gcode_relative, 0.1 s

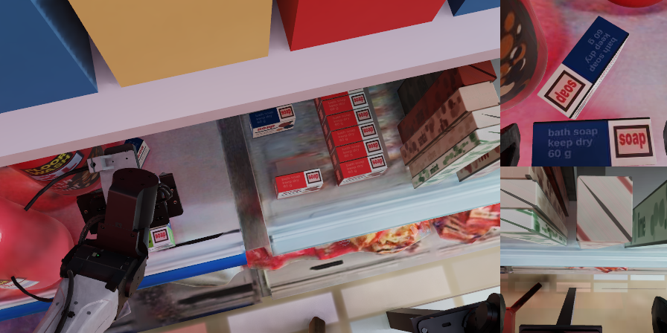R 192 -358 304, 44 0 -90, 0 -100 0, 98. L 342 184 64, 64 0 -77, 2 -100 1, 97. Camera 130 41 885, 24 -6 -97, -23 -97 0

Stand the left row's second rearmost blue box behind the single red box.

T2 G91 G1 X0.4 Y-0.1 Z-0.5 A0.0 B0.0 C0.0 S97.9
